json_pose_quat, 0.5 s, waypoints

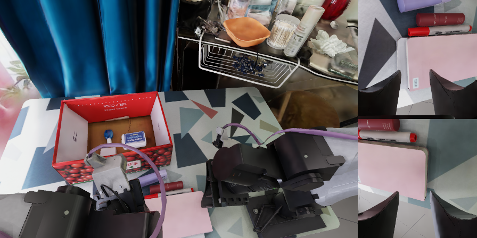R 34 -95 77, 24 35 -91, -1 -93 -36, 43. L 34 84 77, 52 -31 -80, -1 -93 36, 40. Camera -82 58 569, 60 -19 -78, -18 -98 10
{"right": {"position": [0.034, -0.095, 0.077], "rotation": [0.183, -0.976, 0.029, -0.118], "gripper": 0.043}, "left": {"position": [0.034, 0.084, 0.077], "rotation": [0.177, 0.946, 0.046, 0.267], "gripper": 0.040}}

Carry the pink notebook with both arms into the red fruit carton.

{"right": {"position": [0.033, -0.096, 0.028], "rotation": [0.178, -0.977, 0.029, -0.117], "gripper": 0.042}, "left": {"position": [0.034, 0.081, 0.031], "rotation": [0.172, 0.947, 0.044, 0.267]}}
